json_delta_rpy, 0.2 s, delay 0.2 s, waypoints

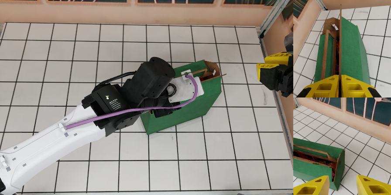R 332 -325 361, 71 52 -48, 59 -81 0, 30. L 304 -123 286, 48 -66 -58, -87 -30 -38, 3. Camera 1 -4 859, 44 -5 -90, -3 -100 5

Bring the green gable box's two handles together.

{"right": {"position": {"x": 0.1, "y": 0.7, "z": -0.1}, "rotation": {"roll": 0.1, "pitch": 0.1, "yaw": -0.2}, "grip": 0.33}, "left": {"position": {"x": 21.8, "y": 9.0, "z": -13.3}, "rotation": {"roll": -4.6, "pitch": 13.7, "yaw": -0.9}, "grip": 0.00}}
